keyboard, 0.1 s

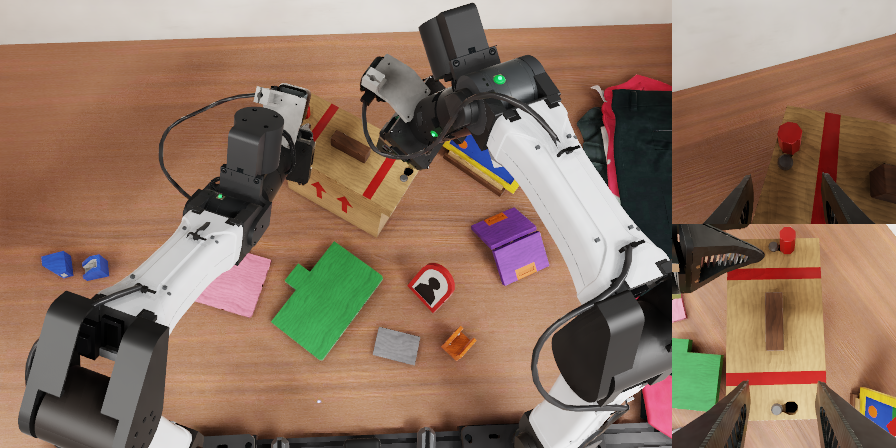R 75 672 384, -42 86 29, 55 -1 83, 40. L -64 729 430, 23 52 82, 96 1 -28, 40. Camera 896, 0 93 36, 100 0 0

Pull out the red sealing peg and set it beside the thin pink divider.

R> f3 x1 L> x1
